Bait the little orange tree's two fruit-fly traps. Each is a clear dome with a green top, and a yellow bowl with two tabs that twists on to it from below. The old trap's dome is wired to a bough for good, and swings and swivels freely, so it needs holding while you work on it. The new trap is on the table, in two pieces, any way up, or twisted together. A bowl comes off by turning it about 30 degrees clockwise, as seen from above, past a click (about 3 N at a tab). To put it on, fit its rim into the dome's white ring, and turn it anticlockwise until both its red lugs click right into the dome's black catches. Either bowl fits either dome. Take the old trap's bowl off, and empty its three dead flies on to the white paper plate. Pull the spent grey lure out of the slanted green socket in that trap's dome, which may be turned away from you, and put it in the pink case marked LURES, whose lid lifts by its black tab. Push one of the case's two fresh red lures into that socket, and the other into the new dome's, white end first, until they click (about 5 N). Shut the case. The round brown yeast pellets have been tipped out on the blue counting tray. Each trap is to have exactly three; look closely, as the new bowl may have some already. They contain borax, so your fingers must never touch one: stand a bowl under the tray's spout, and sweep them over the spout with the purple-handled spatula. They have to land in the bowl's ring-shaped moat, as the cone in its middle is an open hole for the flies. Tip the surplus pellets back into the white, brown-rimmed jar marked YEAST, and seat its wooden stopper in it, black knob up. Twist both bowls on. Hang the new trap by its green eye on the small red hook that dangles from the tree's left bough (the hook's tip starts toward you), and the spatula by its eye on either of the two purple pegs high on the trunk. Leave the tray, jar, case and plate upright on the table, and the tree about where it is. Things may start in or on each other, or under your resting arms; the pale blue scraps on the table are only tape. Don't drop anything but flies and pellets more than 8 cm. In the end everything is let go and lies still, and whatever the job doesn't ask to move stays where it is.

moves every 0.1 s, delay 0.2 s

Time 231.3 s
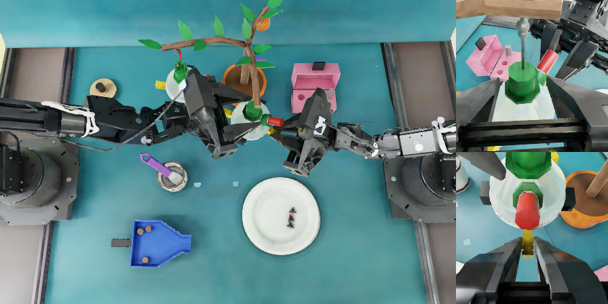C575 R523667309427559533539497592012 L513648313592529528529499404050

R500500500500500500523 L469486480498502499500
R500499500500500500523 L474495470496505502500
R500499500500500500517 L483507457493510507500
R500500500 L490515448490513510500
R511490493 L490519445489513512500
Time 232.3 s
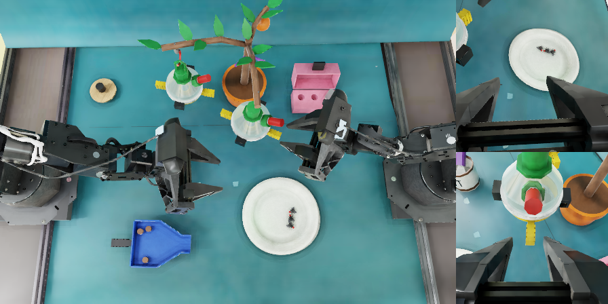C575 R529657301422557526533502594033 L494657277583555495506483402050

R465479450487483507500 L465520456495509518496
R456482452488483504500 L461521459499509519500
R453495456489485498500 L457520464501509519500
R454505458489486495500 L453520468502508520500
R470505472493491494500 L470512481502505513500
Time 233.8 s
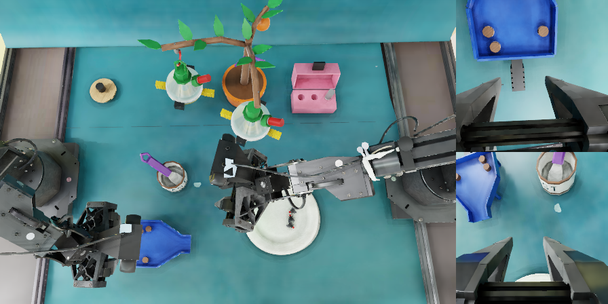C575 R490669276439579502527518595033 L440677249519598496497496400047

R441503529511513500500 L498501502
R448500526509512501500
R456498523507511502500 L502500500
R470494517505508502500 L504500499
R480490511503505502500 L505500498
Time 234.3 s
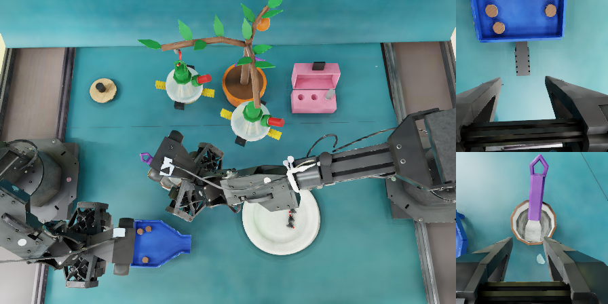C575 R468675286444579525544503590033 L437678250517599499497500400047

R488489507501503502500 L505500498
R493490504 L505500499
R495489503 L504500498
R495489503 L504500498
R496490503 L505499498
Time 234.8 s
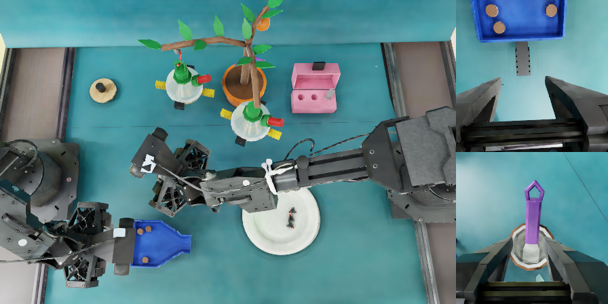C575 R464675288446579529547500588033 L437678250516599499497500400047

R497490503 L505498498
R497492501 L503500499
R498492501
R499494500
R499495501
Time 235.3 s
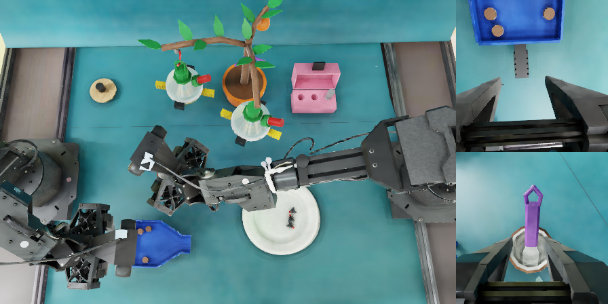C575 R464674289445578529548501588033 L438678249516599499497500400047

R499496500
R500495500
R499496500
R500497500
R499496500
R500498500
R500498500
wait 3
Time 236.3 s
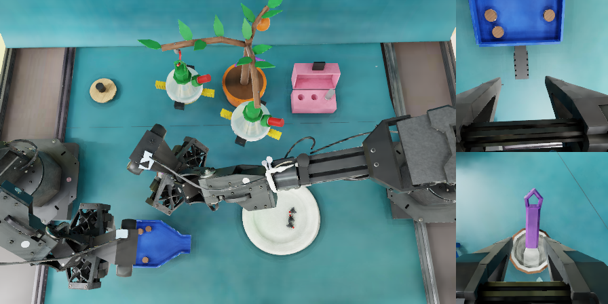C575 R463673289444578529548501588033 L438678249517599499497500400047

hold
R496504506501503500500
R493508510501506501500
R494511510501506500500
R495519507501503498500
R496520505
R496520504
R495519503
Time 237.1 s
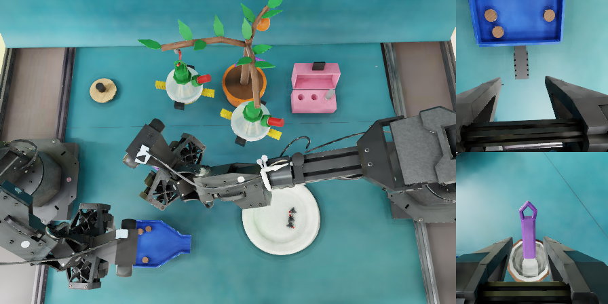C575 R461673292444576533553502585033 L438678249517599499497500400047

R497516503
R497516502
R497517503
R497516502
R498515501
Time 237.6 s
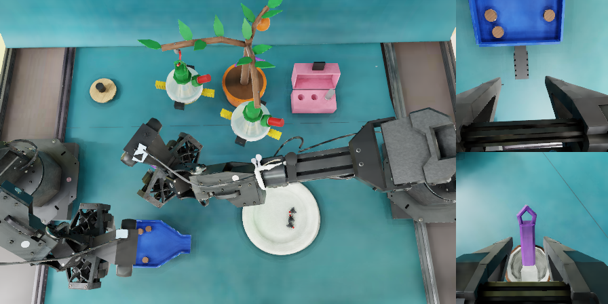C575 R459675293444576533554502584033 L438678249517599499497500400047

R499512501
R500513500
R500511499
R501512500500499498467
R500508499500499499467
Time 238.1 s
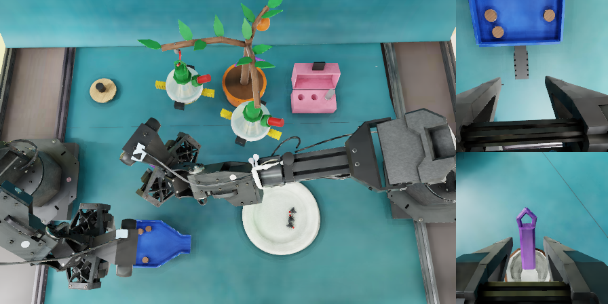C575 R458677294445576533554502584033 L438678249517599499497500400047

R501506499500500499481
R501505499
R501504499
hold
hold
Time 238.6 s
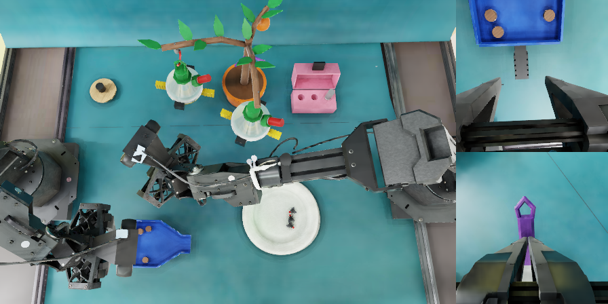C575 R458679294445577533553502585000 L438678249517599499497500400047

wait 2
R501498499500500500534
R503497498500500500534
R502498499500500500524
R501500500500500500505
hold
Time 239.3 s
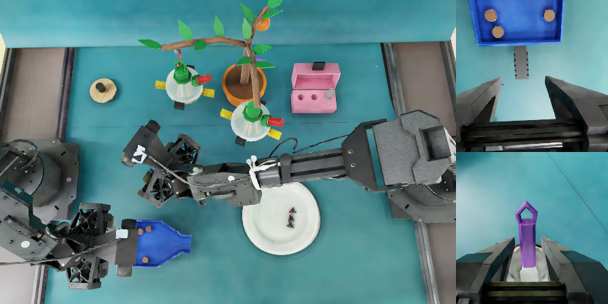C575 R459679294445577533553501585033 L438678249517599499497500400047

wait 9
R500498499
R500498500
R499497500
R500498499
R498501501
R496502501
R495504502
R494506503
R493509504
R495509504
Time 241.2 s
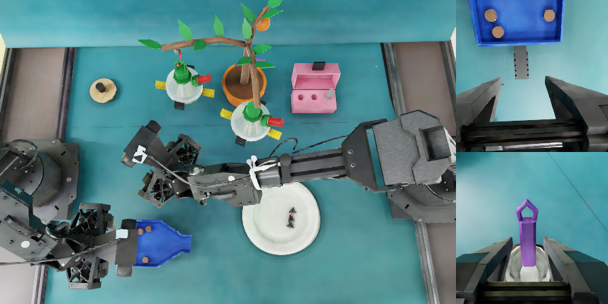C575 R458679294445577533553502585034 L438678249517599499497500400047

R497507503
R498505502500500499466
R499504501500500499466
R499504501500500499481
R498503501500500500483
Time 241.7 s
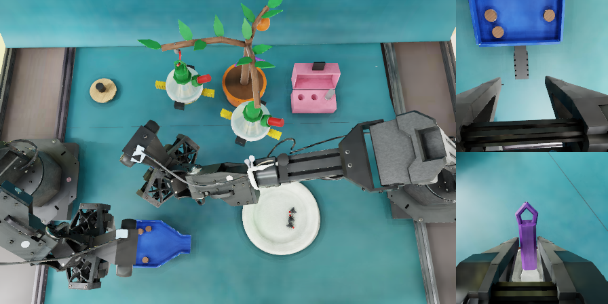C575 R458680294445577533553502584018 L438678249517599499497500400047

R499504502500500499483
R499504501500500499483
R499504502
R499503502
R498504501
R499504501
R499503501
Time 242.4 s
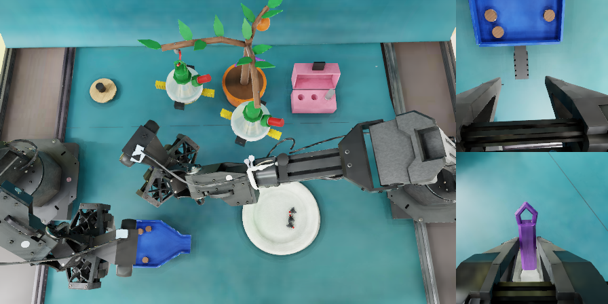C575 R457680294445577533554502584018 L438678249517599499497500400047

R500504501
R501503501
R501502501
R501504500
R502503500
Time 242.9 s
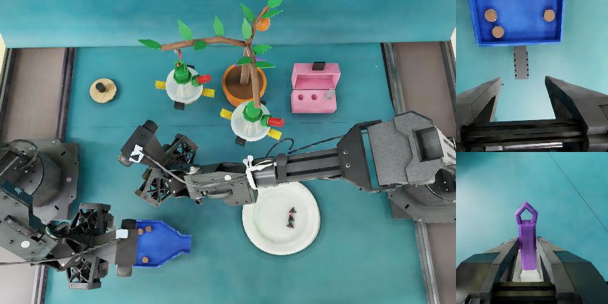C575 R457680294445577533553502585018 L438678249517599499497500400047

R501503501
hold
R501502501
R501502500
R501502500
hold
R501502501
hold
R501502500
R501502500
R501502501
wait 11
R496485504
R491469507
R487457508
R482446508500500504490
R494440498501500505490
R507436489501499506490
R524430483501499508490
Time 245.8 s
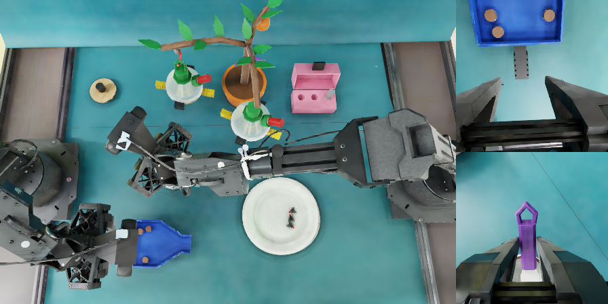C575 R456672299450580534554498584018 L439678249517599499497500400047

R537425477501498509490
R546432475502498508490
R550438476502497508490
R554446481502497508490
R557453483501498508490
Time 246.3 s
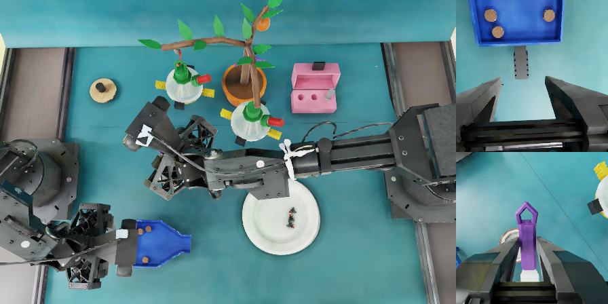C575 R473652294448577536554498584018 L439678249517599499497500400047

R560461486501498507490
R562467488501497507490
R563475491502497507490
R564482493502497507490
R563490494501496506490
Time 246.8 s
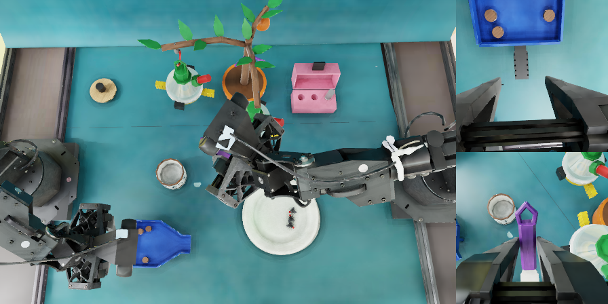C575 R501640291443574536554500584018 L439678249517599499497500400047

R563496496501496506490
R561504500501496506490
R559509502501496506490
R551509509503495509490
R543508515504494512490
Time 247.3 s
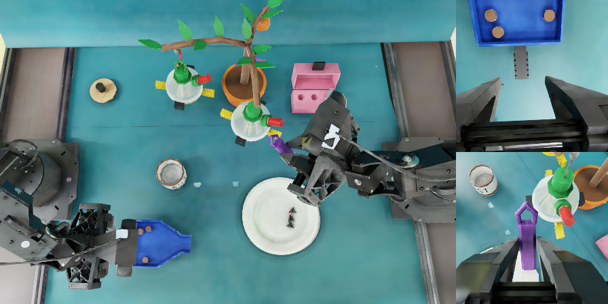C575 R530641292438570535551502586018 L439678249517599499497500400047

R531501523507491517490
R523496531509490521490
R514492533509490521490
R509491529509490520490
R504490523508491517490
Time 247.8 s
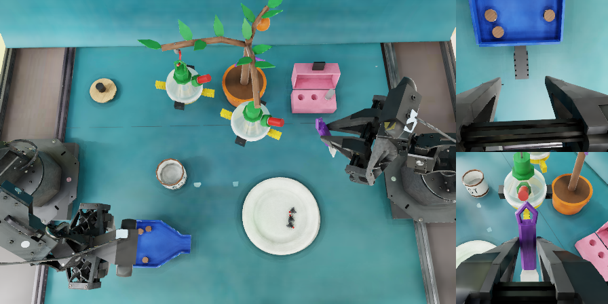C575 R545642304419548533541506591018 L438678249517599499497500400047

R503491519507491515490
R502493517506492513490
R502495517505492512490
R498496518504492513490
R495499520503493513490
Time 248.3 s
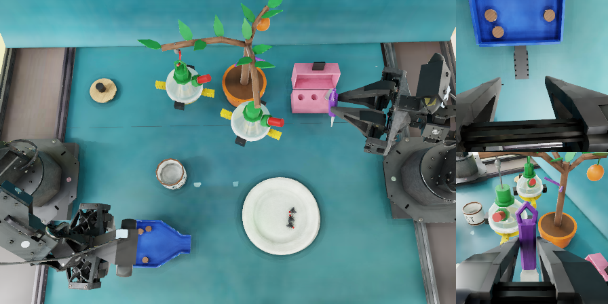C575 R548638315407524529530503595018 L438678249517599499497500400047

R487502521502494512490
R479505521502494511490
R469513519500495509490
R462516521500497509490
R455521522500497508490
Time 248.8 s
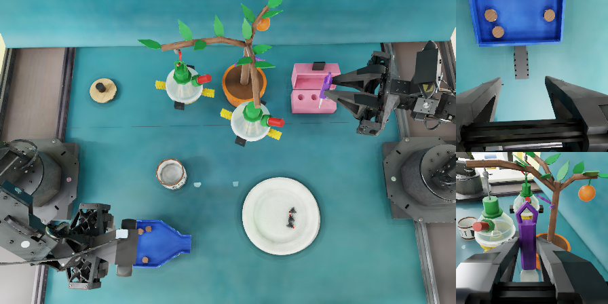C575 R544642325403509523523499597018 L438678249517599499497500400047

R451524522500497507490
R454522522500497506490
R456518521501497506490
R467510516501498504490
R475503511501499504490
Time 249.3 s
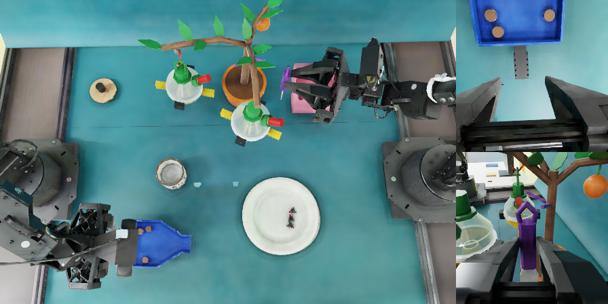C575 R526654335402502520520501598018 L438678249517599499497500400047

R485498504501499503490
R490495500501498503490
R493493498501498503490
R494493497501498502490
R494494497
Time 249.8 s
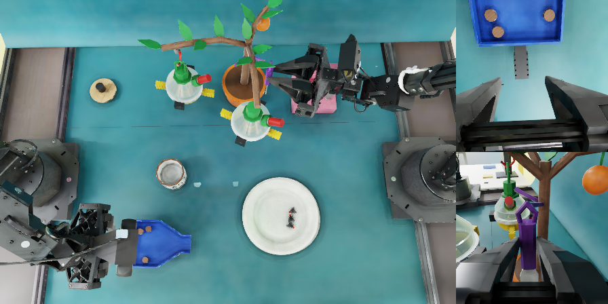C575 R521657339402501521521501598018 L438678249517599499497500400047

R494493498501498502490
R495495497
R497495498
R498498498
hold
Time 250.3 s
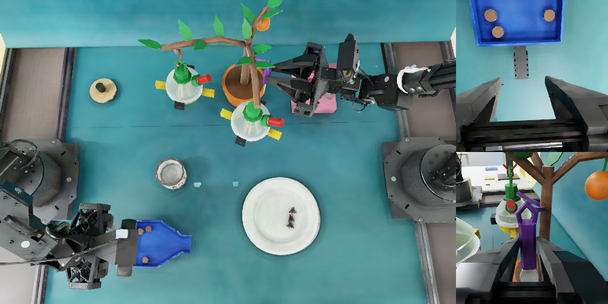C575 R520656338402500519519500598018 L438678249517599499497500400047

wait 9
R501496502
R503494504501501501490
R504494506
R505495508
R504497507
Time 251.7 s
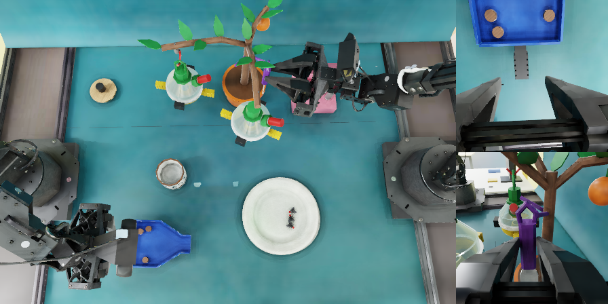C575 R520654338402499518518500598018 L439678249517599499497500400047

R503499505
R499502504499500500490
R495505505
R494507506
R493509507
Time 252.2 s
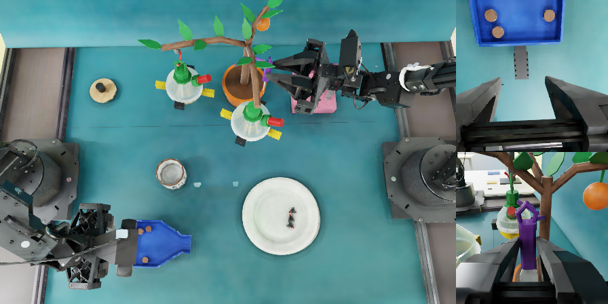C575 R519653339402498518518500598018 L439678249517599499497500400047

R492509507
R491508506
R493504503
R495505504
R495504506
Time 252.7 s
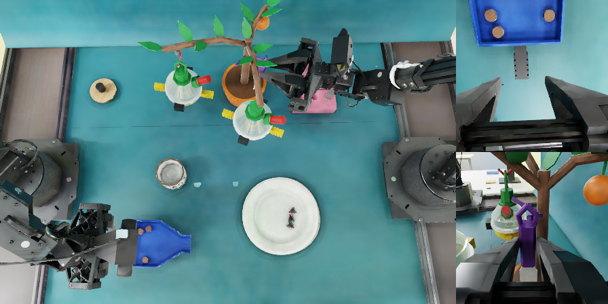C575 R517655341402499518518501598018 L439678249517599499497500400047

R495505506
R495505505
R496507505
R498505504
R500504503
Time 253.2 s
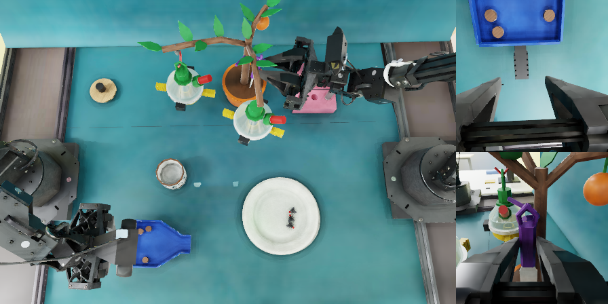C575 R514657343402498518518501598018 L439678249517599499497500400047

R501504502
R501504502
R501503502
R500503501
R501503502
R501502502
hold
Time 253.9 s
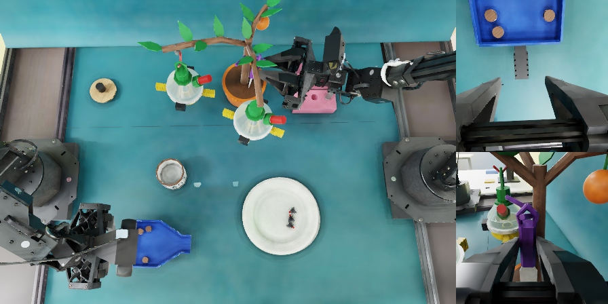C575 R514657343402499518518501598018 L439678249517599499497500400047

hold
hold
R501501500500501499519
R502500500500501499519
R503501499500500499515
R502500499
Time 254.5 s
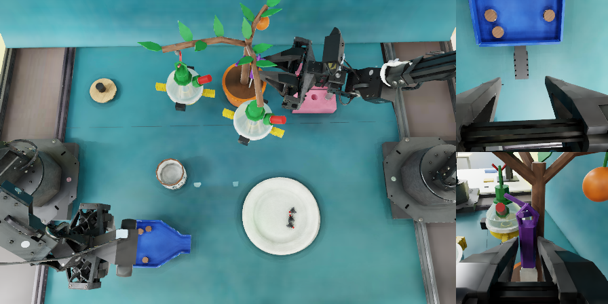C575 R514658343402499519519501598034 L438678249517599499497500400047

R516498495
R531498492
R538498495497503496500
R537499498494506492500
R530503503489510485513
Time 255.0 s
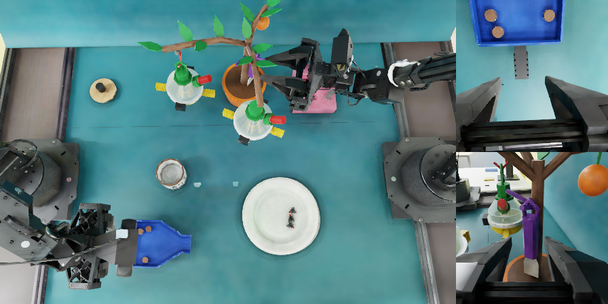C575 R522657342402501520520500598036 L438678249517599499497500400047

R525506507485513480513
R520510517484517478509
R517512525485520478500
R514510528486522481500
R515508529485524483500
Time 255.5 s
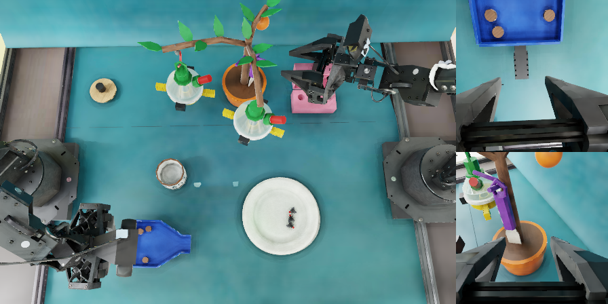C575 R532660349413533537542511590050 L438678249517599499497500400047

R518506523484524484500
R520503518483524485500
R523500510483525486500
R524497504483524487500
R524494495482524488500
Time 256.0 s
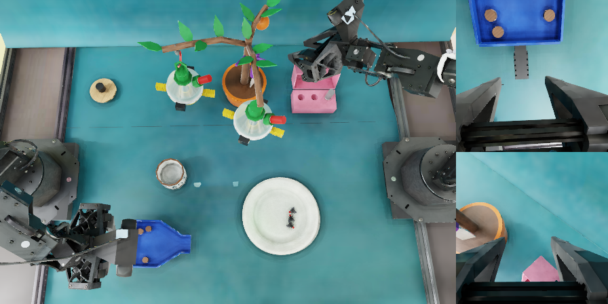C575 R541665359443564552576516563050 L438678249517599499497500400047

R524493490481524488500
R519494489482524488500
R517499491482525487500
R512502496484526487500
R510504500485526486500
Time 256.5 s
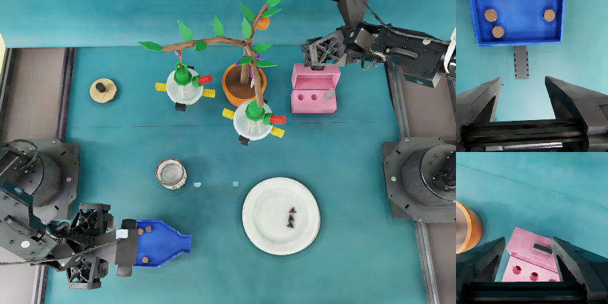C575 R551664356477586546596512525050 L438678249517599499497500400047

R505502501491516491500
R502499500496507495500
hold
R499498500
hold
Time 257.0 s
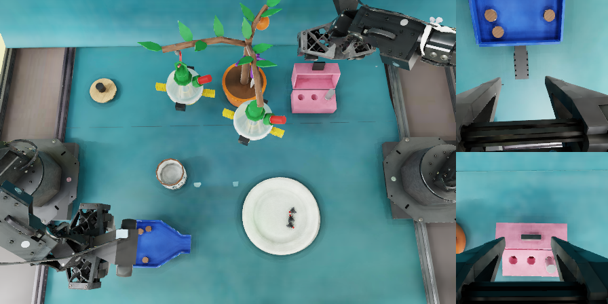C575 R554665356497593536600502502050 L438678249517599499497500400047

hold
hold
hold
hold
hold
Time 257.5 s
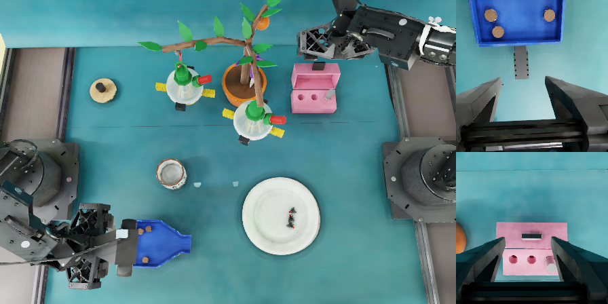C575 R554665356498593536600502501050 L438678249517599499497500400047

hold
R502511499498500500500
R504520498497501500500
R506523497497501499500
R508523497497502499500
R507521497497502499500
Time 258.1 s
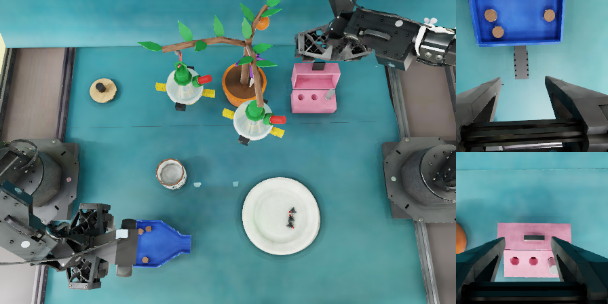C575 R553669356497594535600502502050 L438678249517599499497500400047

R507519498497502499500
R508516498497502499500
R506515496
R506514496
R506514496
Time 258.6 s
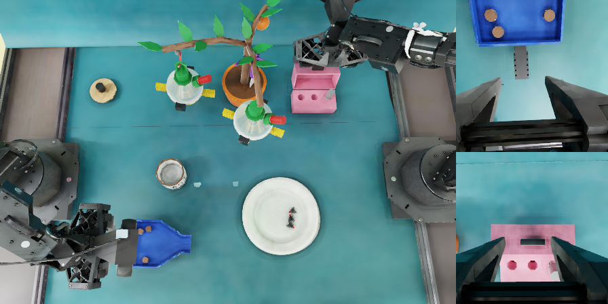C575 R554674355498594533600502500050 L438678249517599499497500400047

R506511496
R506507496
R506506497
R505505497
R505505497
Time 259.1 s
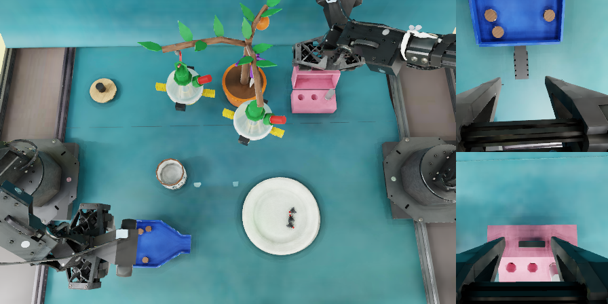C575 R554677355498595532600502500050 L438678249517599499497500400047

R505504499499500499460
R502500501500500500460
R501500501500500501464
R501500501500500500473
R501500500500500500473
R501500500500500500473
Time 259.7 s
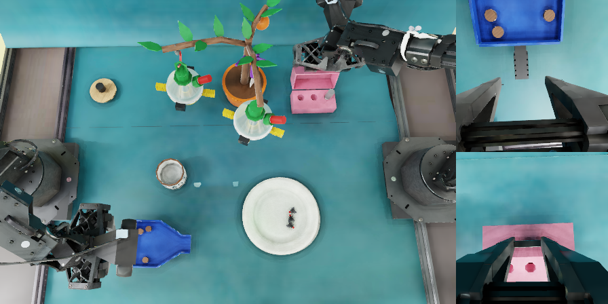C575 R554677355498595532600502500028 L438678249517599499497500400047

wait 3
R500495496510500501490
R500490491520500501490
R498489485526498500490
R496489483527497499490
R496492483528496498490
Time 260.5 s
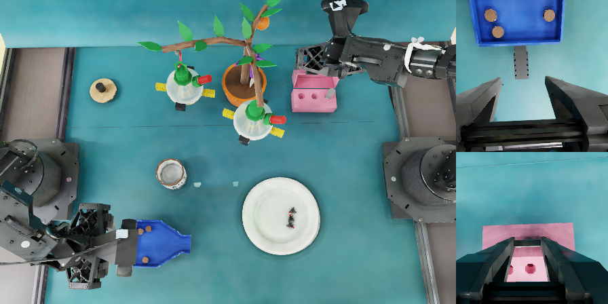C575 R555676353499587549600503496028 L438678249517599499497500400047

R497495483528496497490
R498496484528497497490
R498496484528497497490
R499499484528498497490
R499500483528498497490
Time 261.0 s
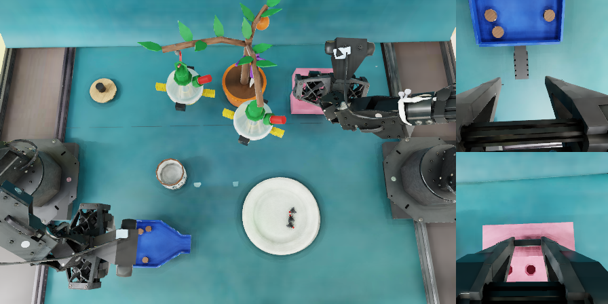C575 R554674346499560580600504498028 L438678249517599499497500400047

R500501484526498497490
R500502486524498497490
R501502491515498496490
R501501495507499497490
R502500497503500498514
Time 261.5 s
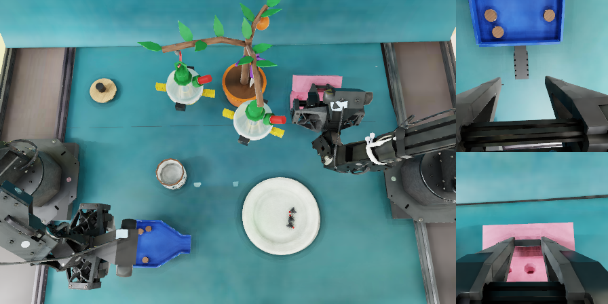C575 R554674340499529596600504499028 L438678249517599499497500400047

R502500497502499498513
R501500498485499499511
R499499499470499501500
R499498501461500504500
R499498502460502505500
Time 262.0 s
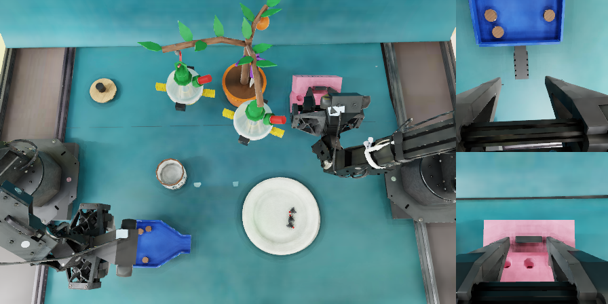C575 R554675339498544590600500502040 L438678249517599499497500400047

R496497501462502505500
R495496501465502505500
R494497500466502505500
R493499500466503505500
R494498501478504505500
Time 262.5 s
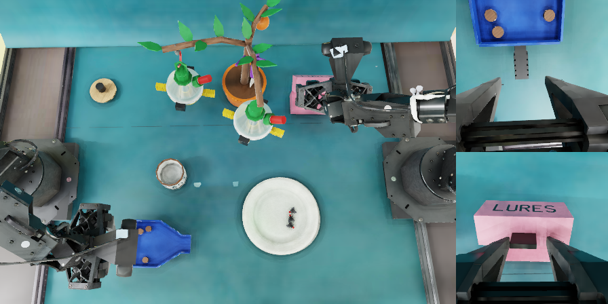C575 R555676339500586551600499503040 L438678249517599499497500400047

R493497501491504505500
R493497500498501503460
R494497501500500502460
R494497501500500501473
R495497502500500501473
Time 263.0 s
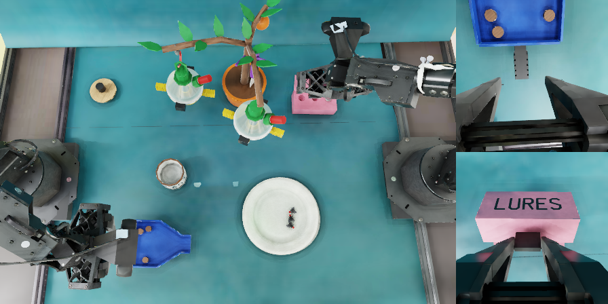C575 R555676339498594534600502499028 L438678249517599499497500400047

R495497502500500501473
R497500496510500501490
R499503490520500500490
R501508484525497498490
R501510483526496497490
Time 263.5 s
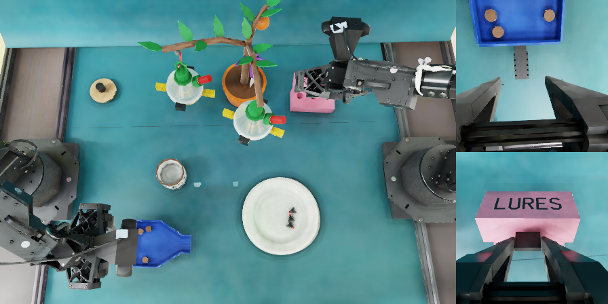C575 R554676338499590544600503496028 L438678249517599499497500400047

R503511486527496497490
R504513488528497496490
R505513490528498496490
R506514491528498496490
R505514493528499497490
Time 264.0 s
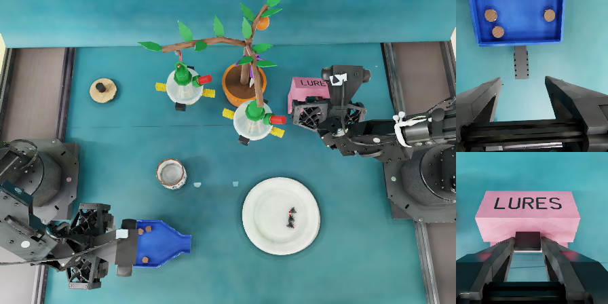C575 R553680332498565576600504498028 L438678249517599499497500400047

R504514494528499497490
R505513495526500497490
R505512497523500498490
R505507499514501499490
R505502500507501499490
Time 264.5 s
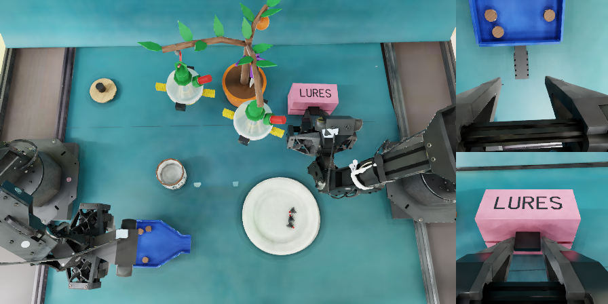C575 R552687329498531595600503501028 L438678249517599499497500400047

R506501501502501500517
R506500501501501500517
R507501501501501499514
R509500502
R508499502
